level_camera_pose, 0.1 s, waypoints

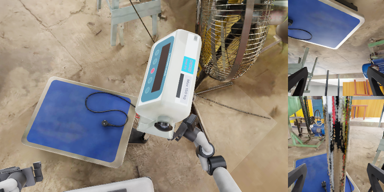R 151 846 291, -82 1 58, 58 1 82, 88. L -363 932 107, -8 83 56, -98 5 -20, 89. Camera 1440, 7 91 40, 100 -8 0
R538712323418501558558501582088 L409733277492583556402505480089

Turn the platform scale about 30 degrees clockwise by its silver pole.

R541711321418500557557500582090
